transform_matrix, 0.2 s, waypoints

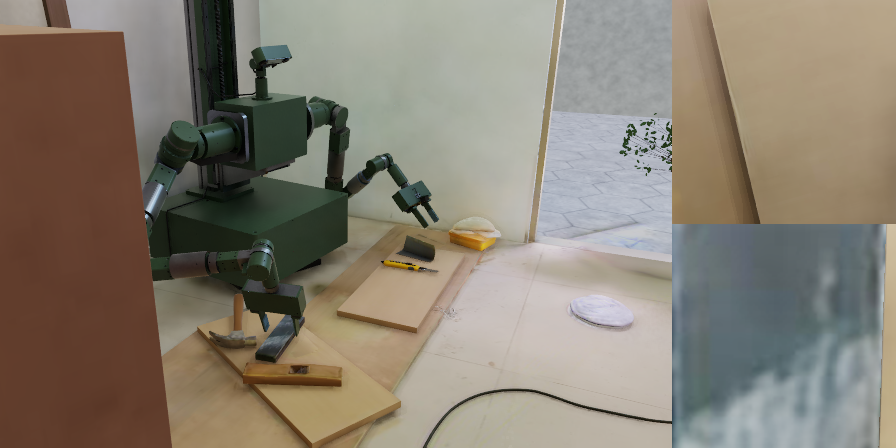R 381 -395 72, -9 31 -95, 95 31 1, 83. L 425 420 145, 70 -5 -71, -11 -99 -4, 64. Camera 1295 -1476 885, -53 78 -34, 83 56 0
right matrix: -0.292 0.952 -0.092 0.381 0.899 0.306 0.313 -0.395 0.326 0.009 -0.945 0.072; gripper: 0.083
left matrix: 0.705 -0.111 0.701 0.425 -0.109 -0.993 -0.047 0.420 0.701 -0.043 -0.712 0.145; gripper: 0.064

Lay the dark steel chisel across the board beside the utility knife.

right matrix: -0.287 0.953 -0.094 0.379 0.896 0.302 0.325 -0.395 0.338 0.009 -0.941 0.050; gripper: 0.043
left matrix: 0.703 -0.107 0.703 0.425 -0.108 -0.993 -0.043 0.420 0.703 -0.045 -0.710 0.145
